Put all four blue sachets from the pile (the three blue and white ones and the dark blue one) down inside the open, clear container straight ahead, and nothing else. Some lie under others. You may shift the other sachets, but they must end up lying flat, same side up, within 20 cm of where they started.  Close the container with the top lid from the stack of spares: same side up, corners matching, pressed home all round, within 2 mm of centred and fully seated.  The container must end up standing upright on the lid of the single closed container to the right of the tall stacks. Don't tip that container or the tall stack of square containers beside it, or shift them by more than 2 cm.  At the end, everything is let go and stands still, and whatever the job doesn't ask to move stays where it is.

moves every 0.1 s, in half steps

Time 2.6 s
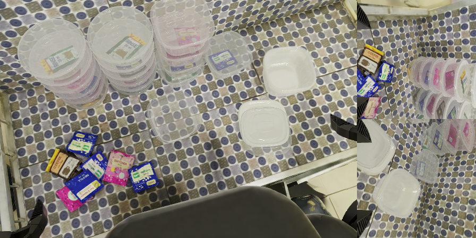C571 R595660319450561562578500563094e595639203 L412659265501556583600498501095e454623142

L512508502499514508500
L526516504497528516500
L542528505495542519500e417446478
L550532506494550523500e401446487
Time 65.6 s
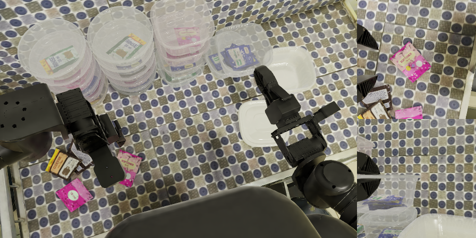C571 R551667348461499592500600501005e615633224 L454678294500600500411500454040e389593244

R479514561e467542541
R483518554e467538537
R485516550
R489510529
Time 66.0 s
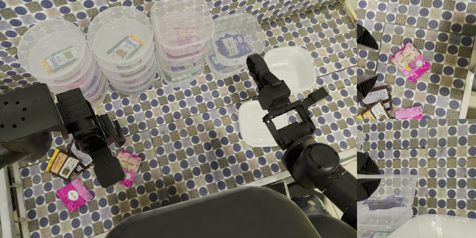C571 R548671358462499592500600501005e610639231 L454678294500600500411500454040e389593244

R494502509
hold
hold
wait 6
R498510500
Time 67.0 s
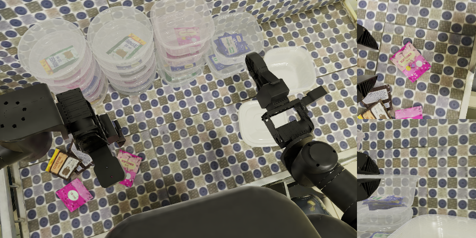C571 R548671359461499592500600501005e609640232 L454678294500600500411500454040e389593244

R498522500
R498522498
R500516500
R500506500
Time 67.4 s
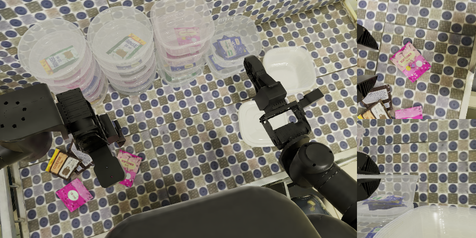C571 R548675359461499592500600501005e608641232 L454678294500600500411500454040e389593244

hold
R500502500500502500516
R500502500500502500516
R500502500500500500513
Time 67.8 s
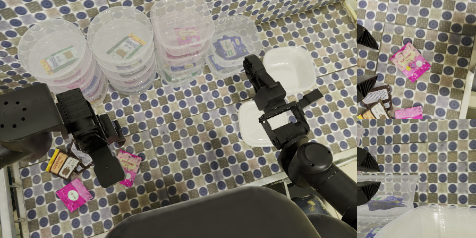C571 R547675359462499592499600501015e607641232 L454678294500600500411500454040e389593244

R502502498500500500505
R502502498
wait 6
R511498473
R523498447
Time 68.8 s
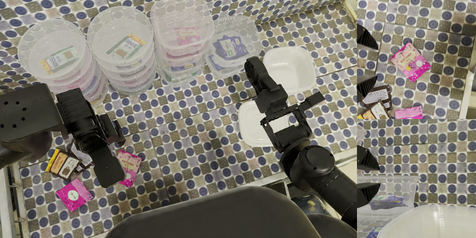C571 R549674355462498592499600501019e609639229 L454678294500600500411500454040e389593244

R531486426500500500512
R534468419500500500512
R528466430500500500518
R524470443500500500512e516458444
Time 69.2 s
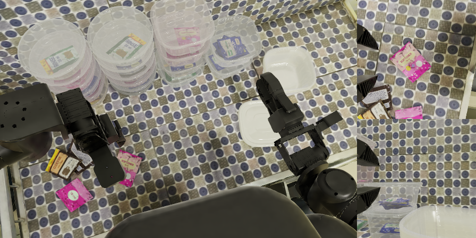C571 R555669340462498592499600501034e615631218 L454678294500600500411500454040e389593244

R513480470500500500507e504478466
R506494491
hold
hold
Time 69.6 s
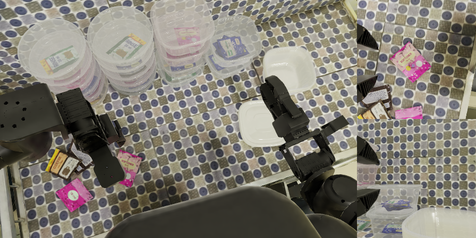C571 R556668338462499592499600501038e616628214 L454678294500600500411500454040e389593244

hold
hold
hold
hold
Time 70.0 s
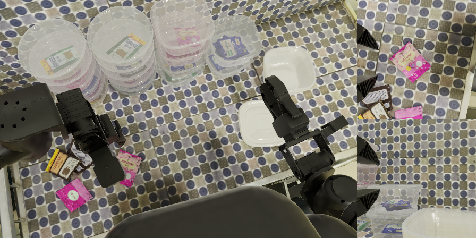C571 R556668338462498592499600501038e616628214 L454678294500600500411500454040e389593244

hold
hold
hold
hold
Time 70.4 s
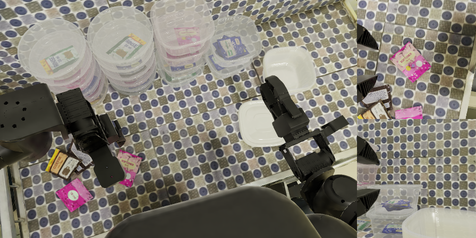C571 R556668338462499592499600501038e616628214 L454678294500600500411500454040e389593244

hold
hold
hold
hold
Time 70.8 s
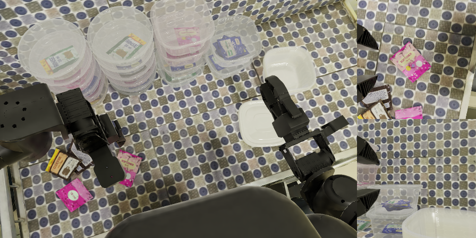C571 R556668338462499592499600501038e616628214 L454678294500600500411500454040e389593244

done
